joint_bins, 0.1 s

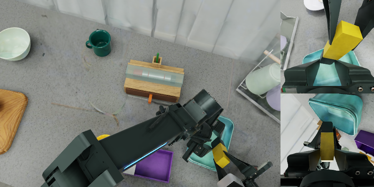R joints -11 114 18 72 -48 -58, 343 -188 143, 72 62 -31, -66 48 -58, 32. L joints -40 146 110 -24 26 -105, 395 -179 89, 2 -62 -78, -85 39 -34, 36. Camera 210 0 780, 38 9 -92, 24 -97 0

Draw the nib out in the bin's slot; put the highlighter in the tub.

126 133 129 132 125 128 0 127 128 125 135 126 130 0
